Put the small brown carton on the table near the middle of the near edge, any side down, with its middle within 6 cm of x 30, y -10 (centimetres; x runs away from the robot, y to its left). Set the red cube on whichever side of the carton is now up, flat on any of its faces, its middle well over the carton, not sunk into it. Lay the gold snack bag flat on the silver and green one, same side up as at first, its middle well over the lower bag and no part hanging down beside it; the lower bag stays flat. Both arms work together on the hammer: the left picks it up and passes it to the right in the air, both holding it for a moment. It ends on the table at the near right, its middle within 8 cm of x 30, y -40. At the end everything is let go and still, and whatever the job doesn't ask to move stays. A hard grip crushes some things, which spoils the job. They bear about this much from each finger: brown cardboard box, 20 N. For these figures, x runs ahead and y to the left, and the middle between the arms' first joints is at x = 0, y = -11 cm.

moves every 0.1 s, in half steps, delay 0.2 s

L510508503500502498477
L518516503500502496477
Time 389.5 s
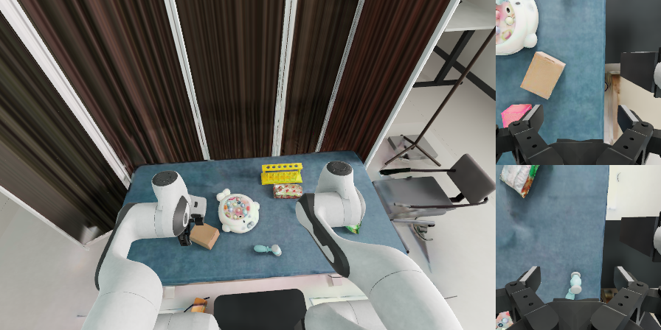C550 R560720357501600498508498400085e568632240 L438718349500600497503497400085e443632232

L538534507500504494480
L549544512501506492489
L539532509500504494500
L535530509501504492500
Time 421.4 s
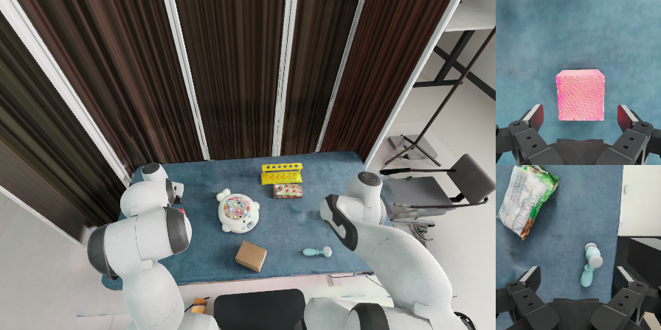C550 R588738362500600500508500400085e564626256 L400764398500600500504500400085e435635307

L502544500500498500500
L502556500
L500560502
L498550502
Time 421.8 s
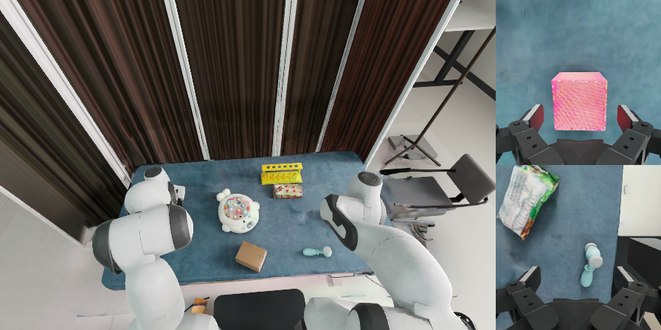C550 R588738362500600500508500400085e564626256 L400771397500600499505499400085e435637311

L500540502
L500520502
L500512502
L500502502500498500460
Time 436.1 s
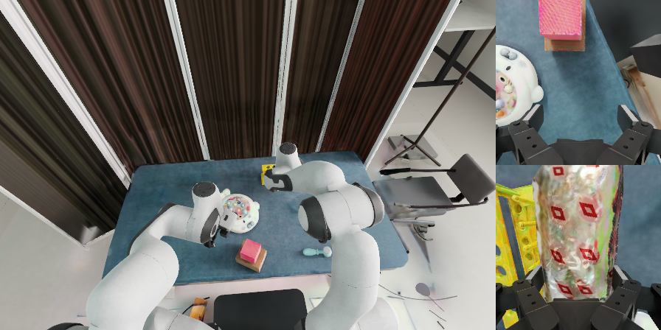C550 R537766441502598519492519402075e556646330 L462737354500600499460499408085e435626248

R529496460
R542496449500502502490
R533496463
R535496471500506500490
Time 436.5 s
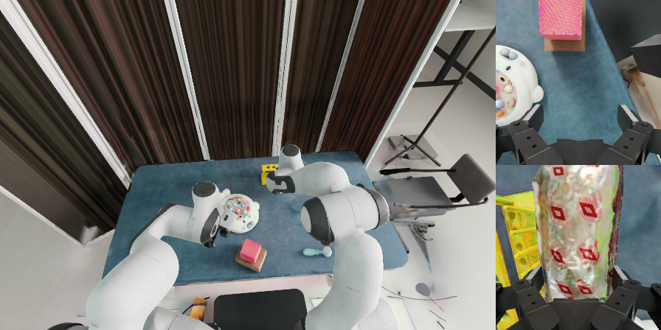C550 R541766436502598518491518402075e558643327 L462737354500600499460499408085e435626248

R543500469500508500490
R560500455500510500490
R563498461502510500490
R559500467500512500490
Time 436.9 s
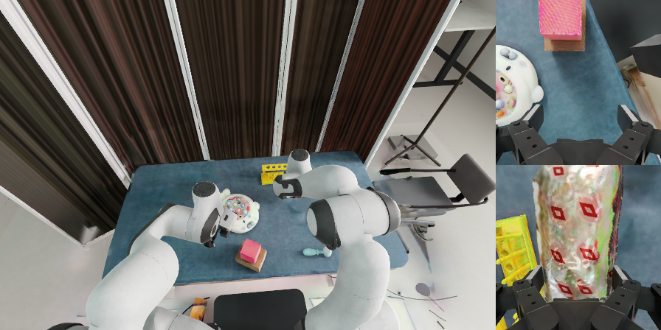C550 R550766428503598517486518403075e560639322 L462737354500600499460499408085e435626248

R561502471500512500490
R538500483502508500490
R536498481502508500490
R546502476500512500490
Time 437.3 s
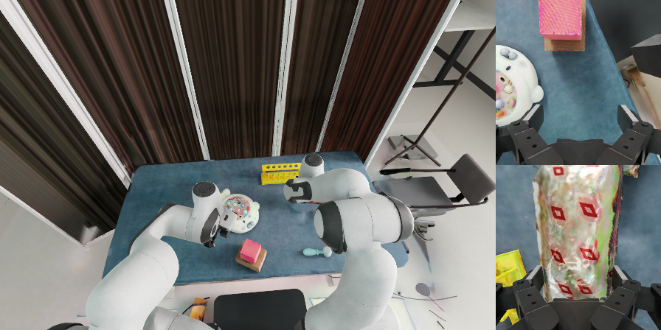C550 R563766421505598517478518404075e564636318 L462737354500600499460499408085e435626248

R569502468500514500490
R544500480500508500490
R534500481500506502490
R544500478500510502490
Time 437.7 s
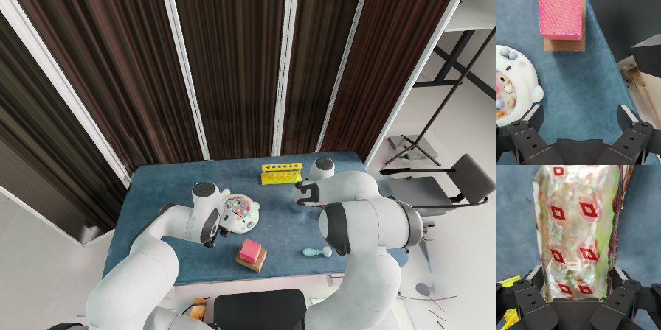C550 R574766416506598516470517406075e566634315 L462737354500600499460499408085e435626248

R569500468500514500490
R544498480500508498490
R532500483500506500490
R544502478500510500490
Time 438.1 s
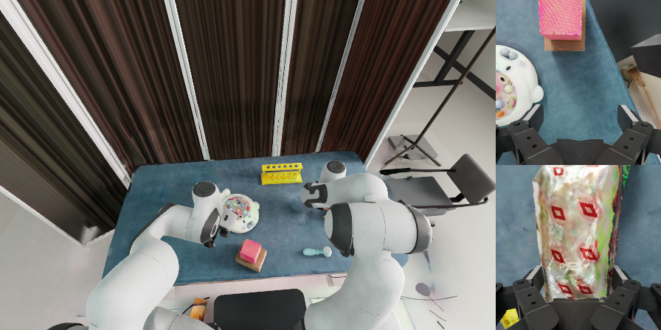C550 R585766411507599515463517409075e569633312 L462737354500600499460499408085e435626248

R571502466500514500490
R544500480502508500490
R525504486502506500490
R525510486500506500490
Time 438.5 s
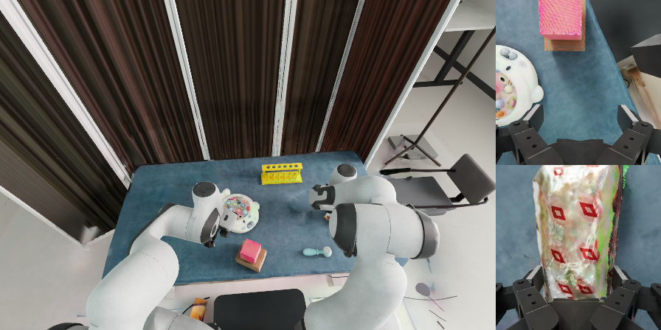C550 R595766406508599514456516412075e571632310 L462737354500600499460499408085e435626248

R538512481500508500490
R533510489
R510504497
R506508499500502500490
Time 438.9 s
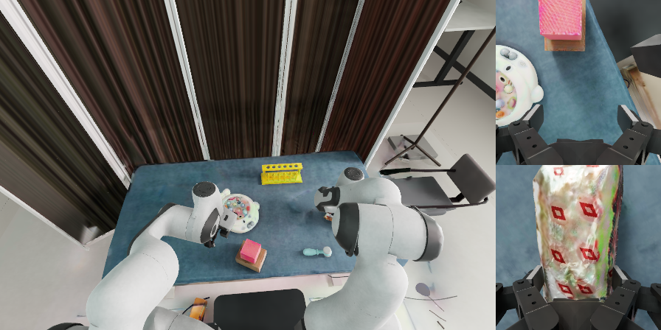C550 R601768403509599514452516414075e572632310 L462737354500600499460499408085e435626248

R508512497
R512516495500504500490
R512512497
R508508499
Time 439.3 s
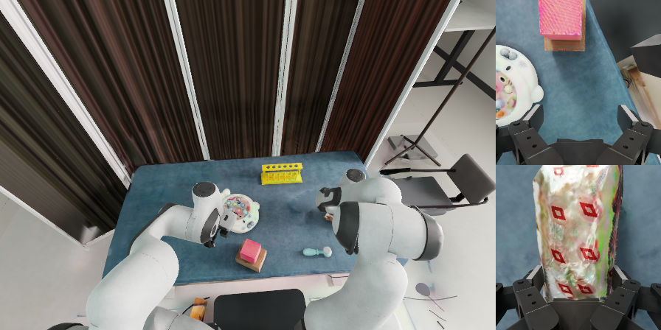C550 R603770402509599513450516415075e573633311 L462737354500600499460499408085e435626248

R504510500
R502516500
R500512502
R500504502
